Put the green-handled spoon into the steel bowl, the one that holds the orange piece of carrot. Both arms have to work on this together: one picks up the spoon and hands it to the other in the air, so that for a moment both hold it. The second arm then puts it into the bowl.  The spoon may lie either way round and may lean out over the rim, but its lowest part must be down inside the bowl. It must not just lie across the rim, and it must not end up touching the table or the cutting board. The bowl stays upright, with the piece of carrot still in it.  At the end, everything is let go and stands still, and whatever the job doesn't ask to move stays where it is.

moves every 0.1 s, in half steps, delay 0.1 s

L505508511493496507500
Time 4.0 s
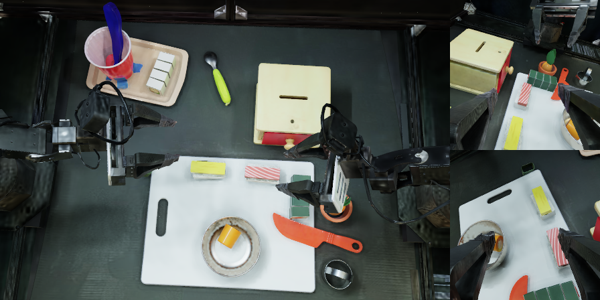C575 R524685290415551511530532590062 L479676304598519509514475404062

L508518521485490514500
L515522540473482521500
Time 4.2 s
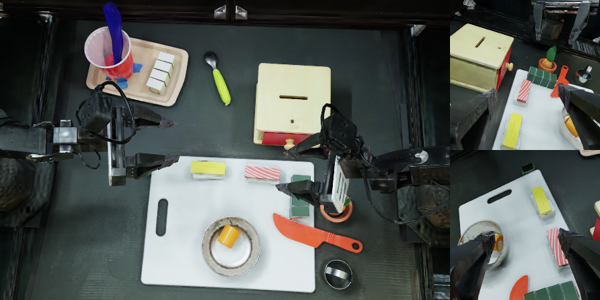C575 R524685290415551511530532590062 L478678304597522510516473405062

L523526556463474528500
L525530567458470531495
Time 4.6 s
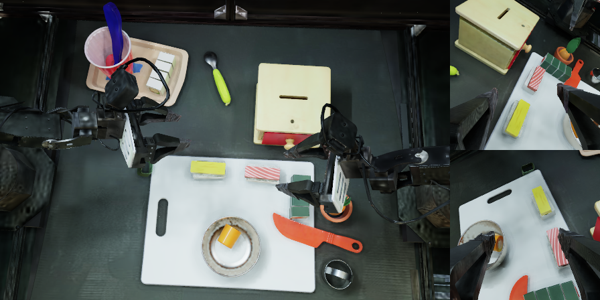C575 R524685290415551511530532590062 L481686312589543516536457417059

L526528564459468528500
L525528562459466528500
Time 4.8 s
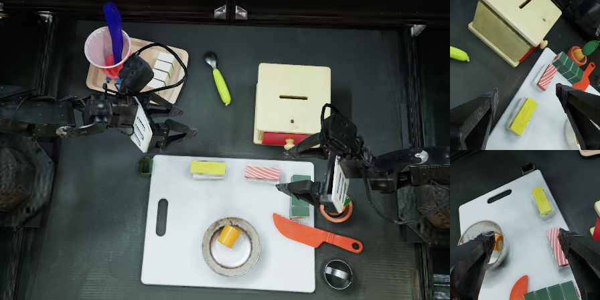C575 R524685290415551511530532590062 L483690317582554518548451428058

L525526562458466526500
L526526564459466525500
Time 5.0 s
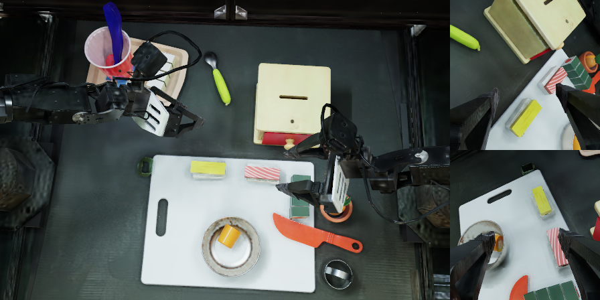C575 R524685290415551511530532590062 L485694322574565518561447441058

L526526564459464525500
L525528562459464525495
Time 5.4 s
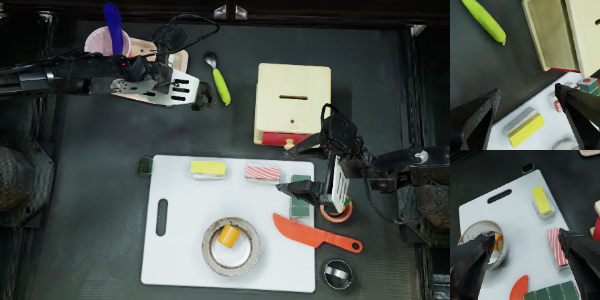C575 R524685290415551511530532590062 L488702331557581513581448471055

L525524562459464525500
L525524562459464525500
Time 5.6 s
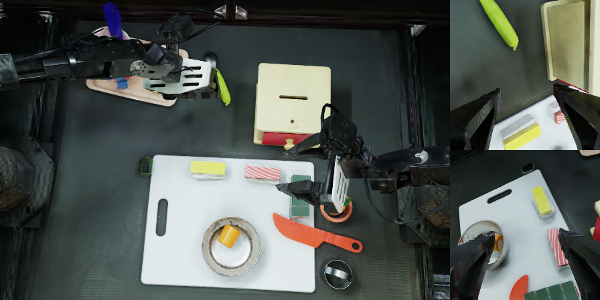C575 R524685290415551511530532590062 L490706336548588507587453487052

L523524563461464524500
L523526563459466525500
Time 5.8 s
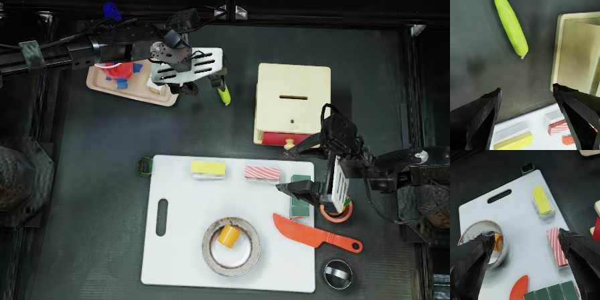C575 R524685290415551511530532590062 L491710340539592500592461503051

L523528563459466525500
L521518553468472520500
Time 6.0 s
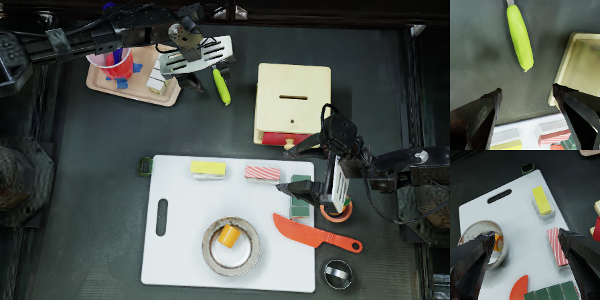C575 R524685290415551511530532590062 L493715345530595492594471517051

L518508543476478515500
L512492528487488506500
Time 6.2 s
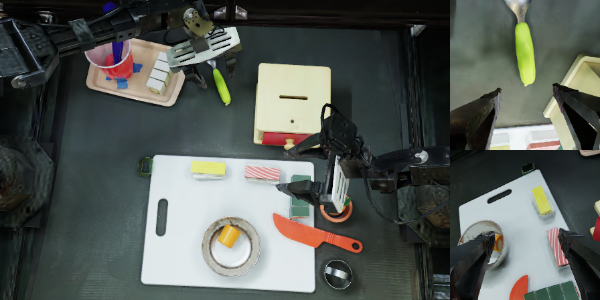C575 R524685290415551511530532590062 L495719349524596484594481528051

L508480516
L506474510
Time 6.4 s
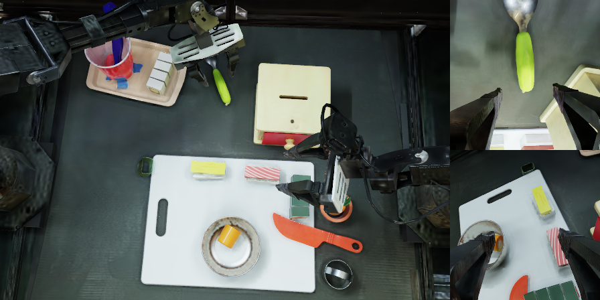C575 R524685290415551511530532590062 L495720350521596481594486531051

L506474510
L506474510
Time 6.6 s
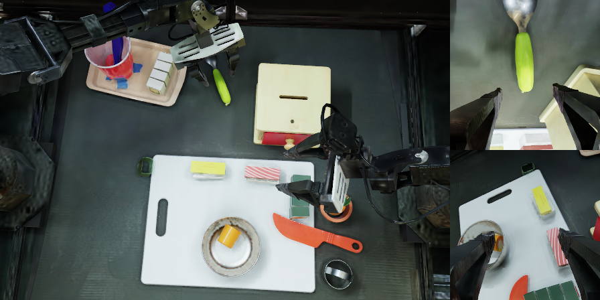C575 R524685290415551511530532590062 L495720350521596480594486532051

L505474511
L503478508
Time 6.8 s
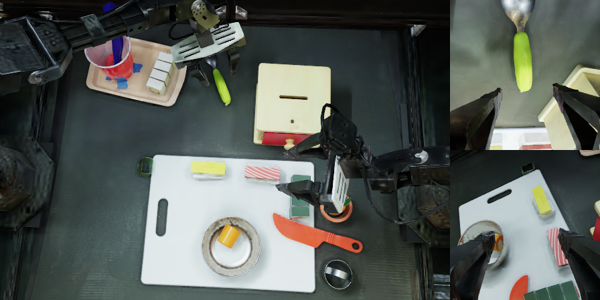C575 R524685290415551511530532590062 L495720351522596481594485532051

L503480508
L503482505
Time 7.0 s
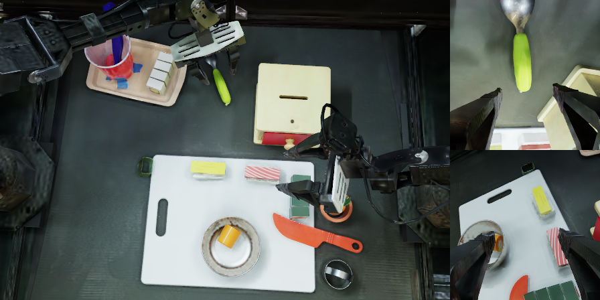C575 R524685290415551511530532590062 L495719351522596481593485532051

L503486501
L503492501
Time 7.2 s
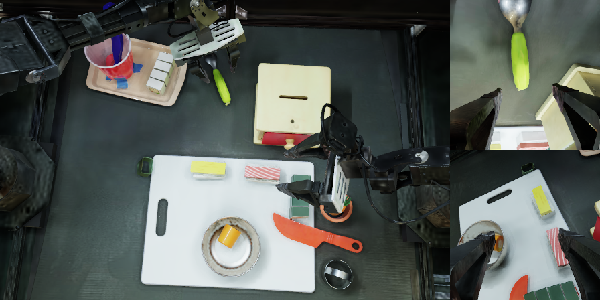C575 R524685290415551511530532590062 L496718352523596481593484532051

hold
hold
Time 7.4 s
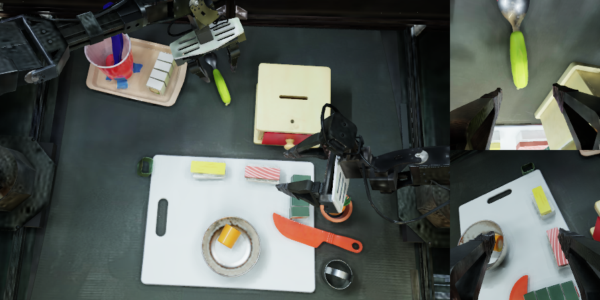C575 R524685290415551511530532590062 L496717352523596481593484532051

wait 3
L507506484500500500490
L514512470500500500491
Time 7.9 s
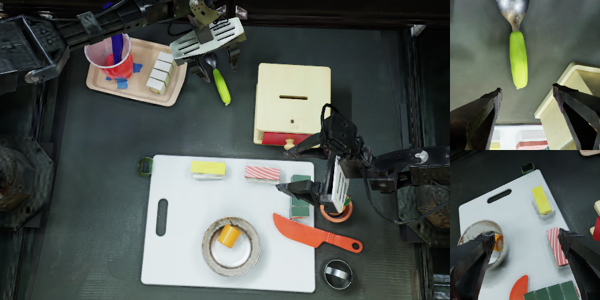C575 R524685290415551511530532590062 L496717352524595482593483533047

L514530463500500500495
L512546459
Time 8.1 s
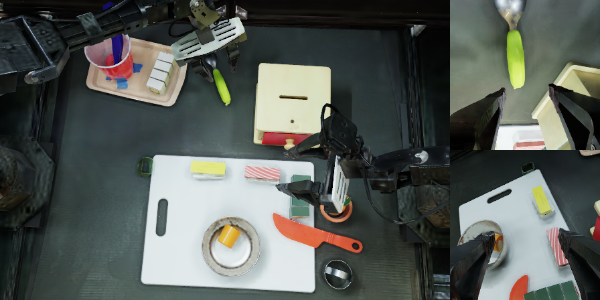C575 R524685290415551511530532590062 L497718351524595483592482534043

L508552464
L501540476
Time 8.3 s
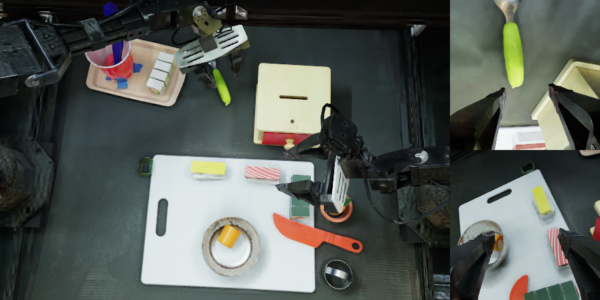C575 R524685290415551511530532590062 L499720348526595483592481533043

L497544480497500507500
L495548484497500507500
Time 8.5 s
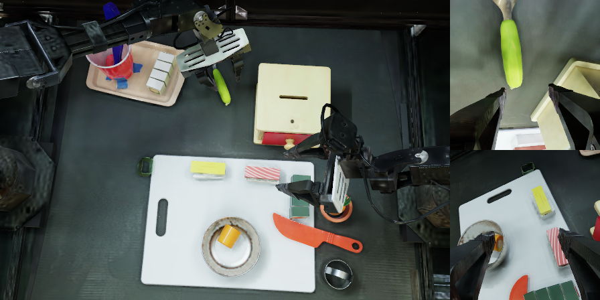C575 R524685290415551511530532590062 L500721348526595484592480533043

L494552483497502507500
L493550481496504505500
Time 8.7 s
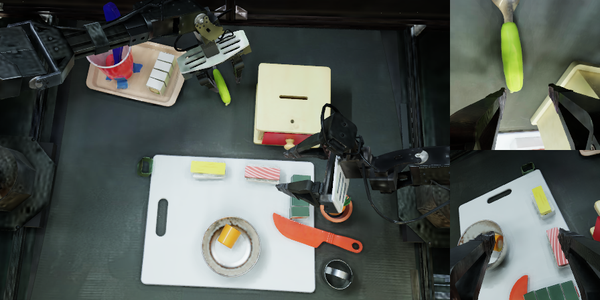C575 R524685290415551511530532590062 L500723348526595484592481534043

L492546484496504505500
L492544484497504507500
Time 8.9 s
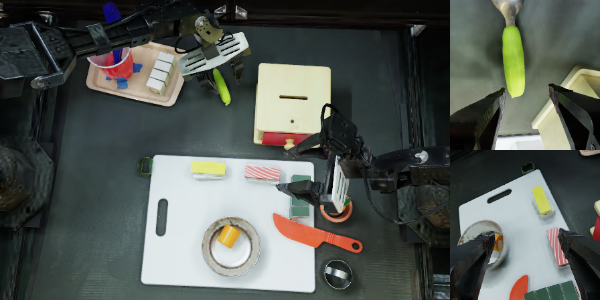C575 R524685290415551511530532590062 L500725347526595484592480534043

L492544484497502507500
L492544484497502507500
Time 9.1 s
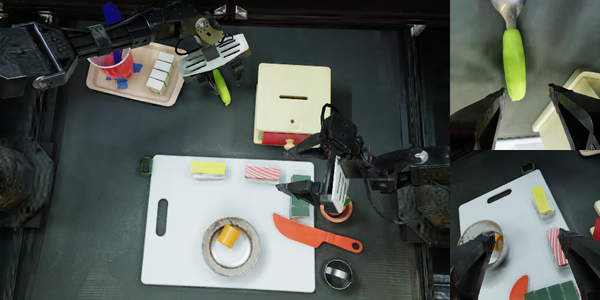C575 R524685290415551511530532590062 L500726347526595484592480535043

L492538484497504507500
L492532484497504507500
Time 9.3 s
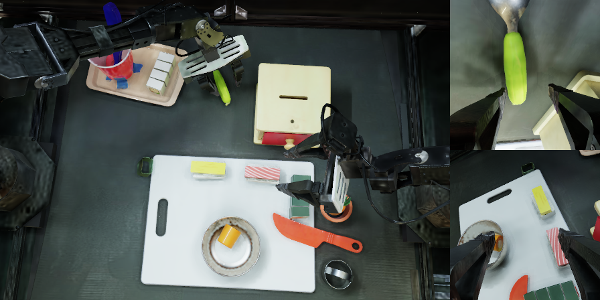C575 R524685290415551511530532590062 L500728347526595484592481535043

L491528482496504505500
L492526484496504505500
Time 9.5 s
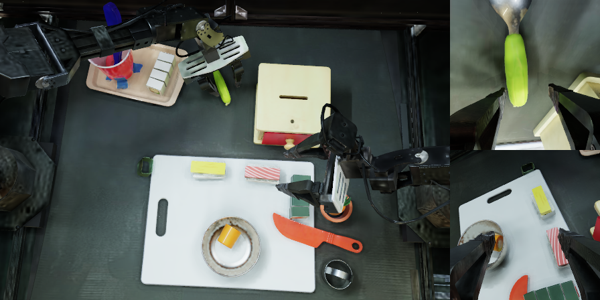C575 R524685290415551511530532590062 L500728347526595484592481535043

L492526484497504507500
L492524484497504507500
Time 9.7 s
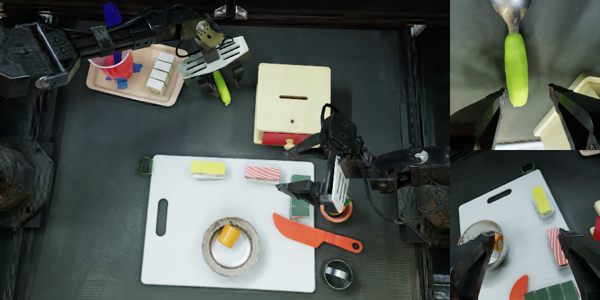C575 R524685290415551511530532590062 L500729347526595483592481535043

L496520486
L495514492
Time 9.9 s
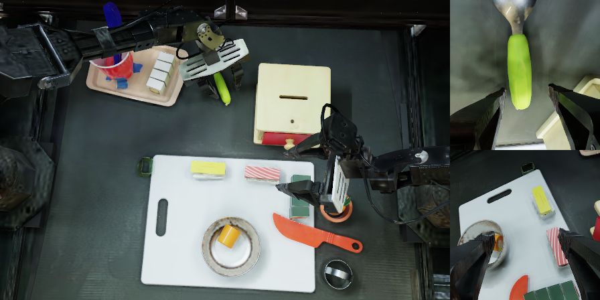C575 R524685290415551511530532590062 L499730346525595483592482534043

L496510493
L496510493
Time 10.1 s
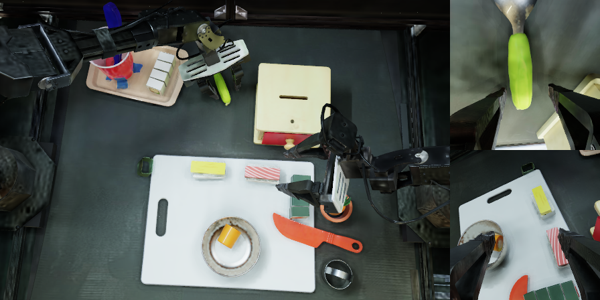C575 R524685290415551511530532590062 L499730346525595483592482534042

L496510493
L497510495
L497510495
L497510495
L497508495
L497510495
L497510495
L497510495
L497508495
L497504495
L497504495498502501460
L497504495498500501460
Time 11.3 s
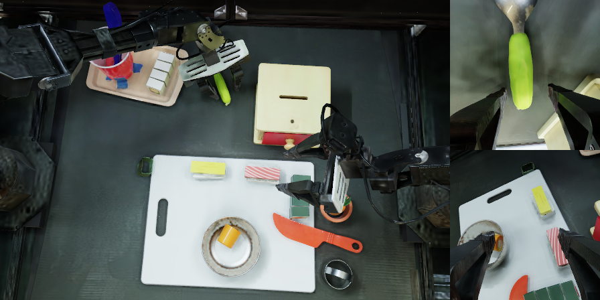C575 R524685290415551511530532590062 L499730346524595482593483534035

L501502497500500500473
L502500499500500500480
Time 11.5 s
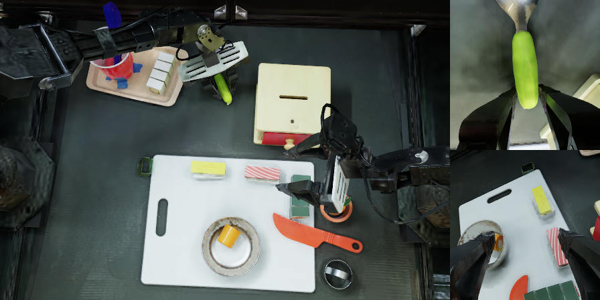C575 R524685290415551511530532590062 L499731345524595481593484533020

L500502500500500500480
L500500500500500500480
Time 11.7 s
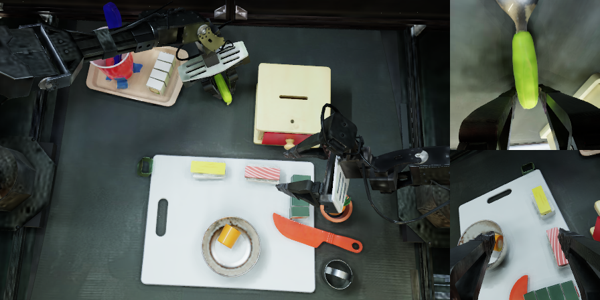C575 R524685290415551511530532590062 L499731345524595481593484533020

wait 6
L500478500505502497490
L500454500509506492490
L503412493523514481490
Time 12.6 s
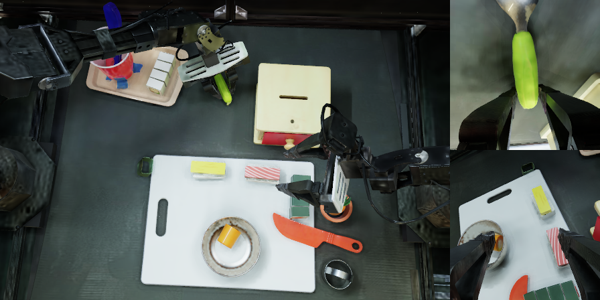C575 R524685290415551511530532590062 L498730345523596482593483533020

L505378492537520468490
R493494504497502502500 L506362480544524461490
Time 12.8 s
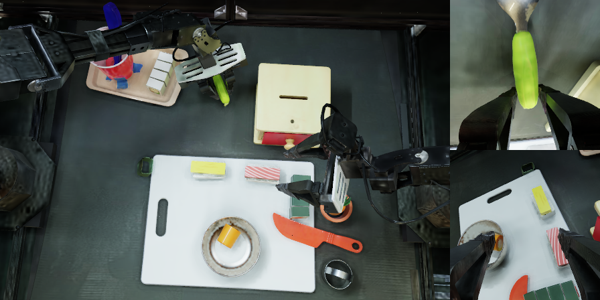C575 R524685290415551511530532590062 L498723343529595489594474524020

R489492509493502504500 L502370466546528460490
R480480517487504510500 L499384449544530461490
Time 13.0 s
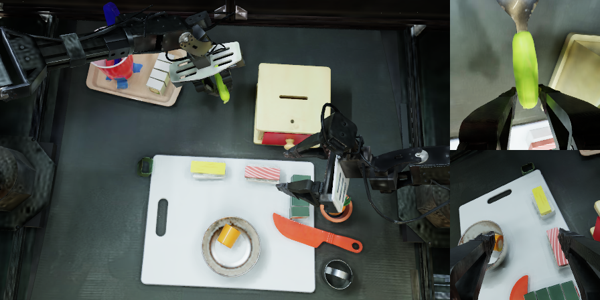C575 R524685291415551510531533589062 L498713340539592498592462511020

R473472524482506513500 L496394441542530462490
R466466528482506516493 L494408433541532463490
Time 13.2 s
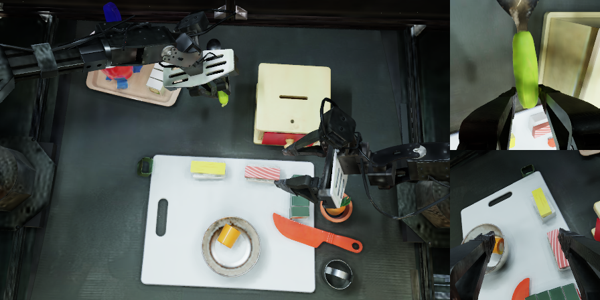C575 R523684292414550510531537587062 L497707336546589503589454501020

R463462528482506516493 L493416429541534463490
R460460527481504519494 L495426423538534462490
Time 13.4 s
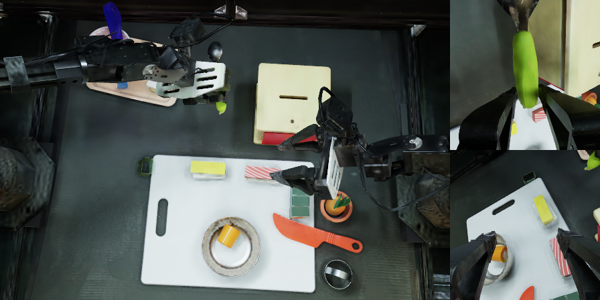C575 R521683295412547509532544584058 L496701329555583508583447486020

R460460527481504519500 L495432420538534462490
R461458529482502521500 L498438421537534461490
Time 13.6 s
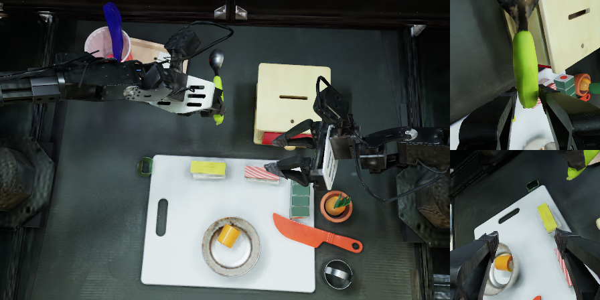C575 R518681297410544507531550581054 L496696322564576510575441471020

R462458530484502519500 L500442417537536461490
R463458528482502521500 L506446416534534460490
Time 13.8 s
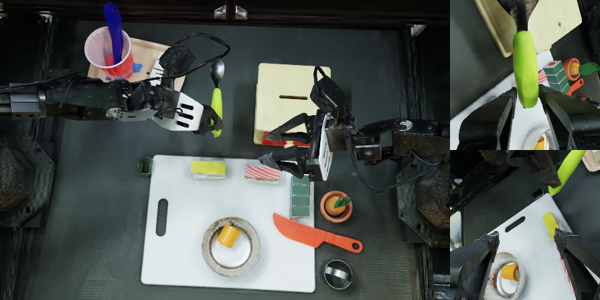C575 R515678300408540506529556578054 L495692314573568510564437456020

R463458528482500521500 L511448415533534458490
R468462525486500518500 L524458436527528464490
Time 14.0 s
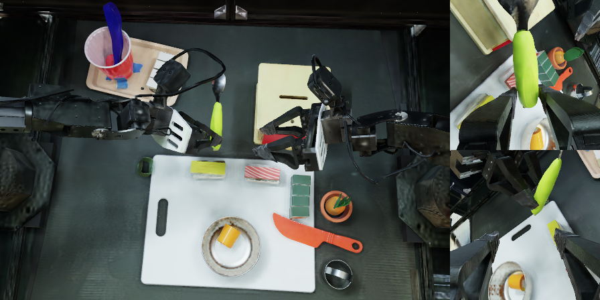C575 R513676302407535504527562574054 L496689306581558508552436443020

R473466521491500515500 L532466457523520469490
R483474511495500510500 L524478482514510482490
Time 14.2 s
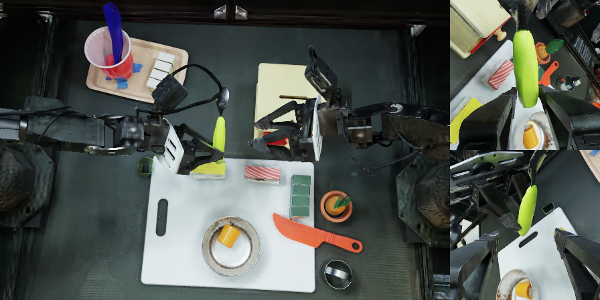C575 R511674305405532503524566571054 L498686300587549504540436434020

R489478505497500507500 L515488498506502491490
R492482503 L508492505
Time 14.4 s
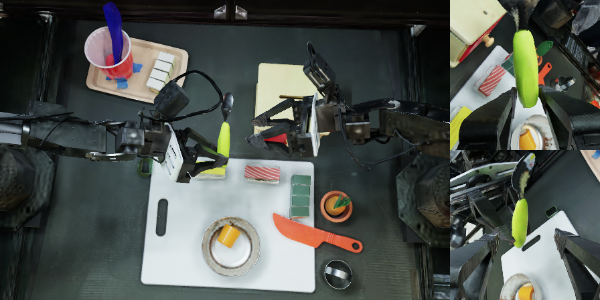C575 R510673306405530503523568570054 L499685298589545503535437430020

R492484503 L506492506
R493482500 L506490506
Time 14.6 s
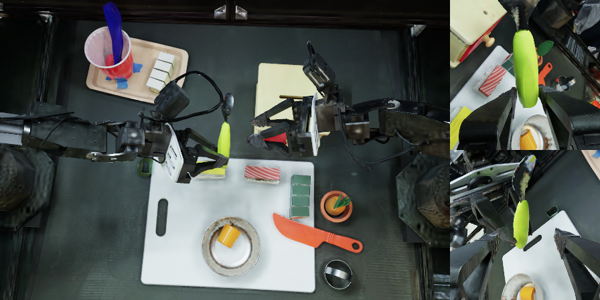C575 R510673305405530502523568570054 L499685298589545504535437430020

R493482500 L506490506
R496488500 L505490504
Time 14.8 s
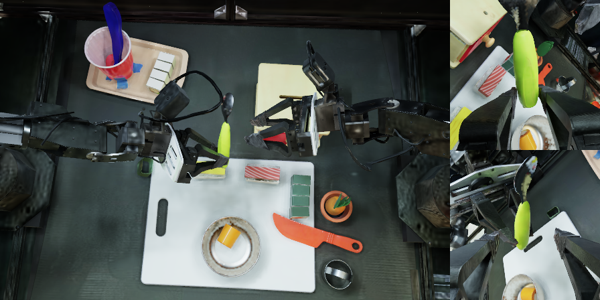C575 R509673306404529502523568570054 L499685298589545504535437430020

R498490501 L505494504
R498494501 L505494504
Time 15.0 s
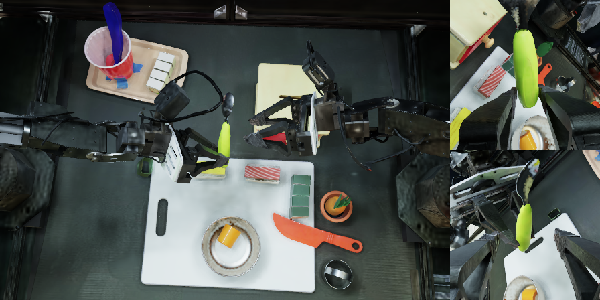C575 R509672306404529502522568570054 L500685298589545504535437430020

R499496498 L505494504
L502496503
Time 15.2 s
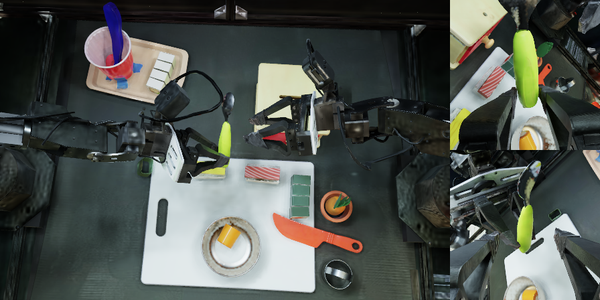C575 R509672306404528502522568570054 L500685298589544504534437430020

L501496502
hold
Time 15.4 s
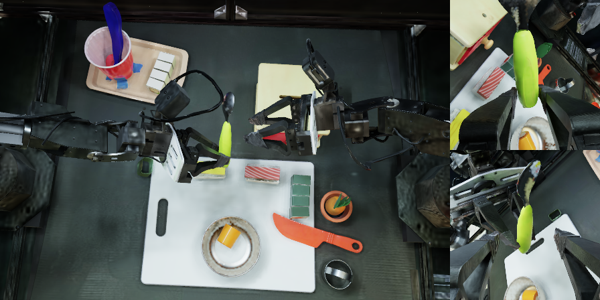C575 R509671306404528503522568570054 L500684298590544504534437430020

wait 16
R491508496498500501494
R479516492497500499494
R468522487493500500494
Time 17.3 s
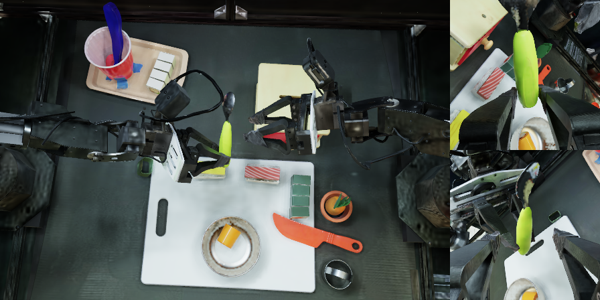C575 R508672306404528503522568570050 L500684298590544504534437430020

R460522485490500499500
R455522488493500500500
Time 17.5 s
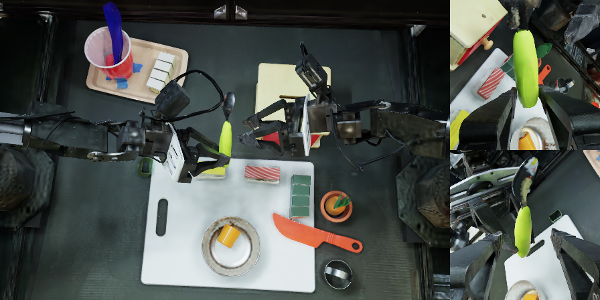C575 R504674305404528503523570568046 L500684298590544504534437430020

R454518491
R461514494
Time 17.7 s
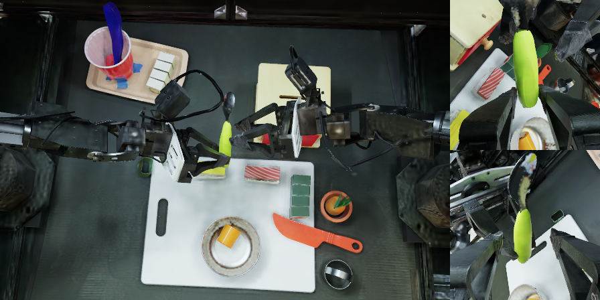C575 R502676305404529503523571567046 L500684298590544504534437430020

R470510493
R481502493
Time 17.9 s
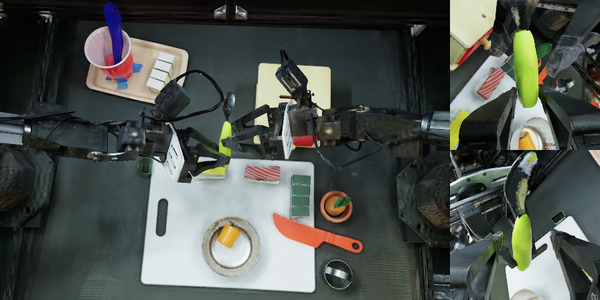C575 R499677305404529503523571567046 L500684298590544504534437430020

R490502495
R494500494
